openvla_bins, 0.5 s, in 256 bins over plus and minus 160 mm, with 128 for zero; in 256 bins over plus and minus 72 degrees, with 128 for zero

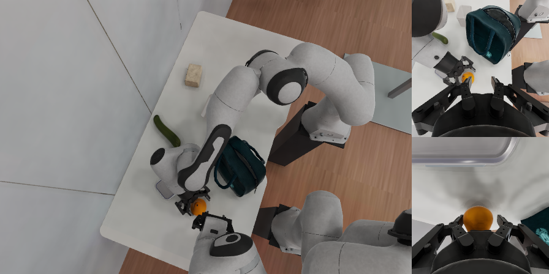R -25 287 1106, 43 68 60, 75 -64 18, 83. L 32 282 938, 11 -20 97, 97 23 -7, 50. Camera 1171, 0 -28 -96

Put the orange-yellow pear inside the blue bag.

128 128 128 128 128 128 71 128 128 128 128 128 128 149
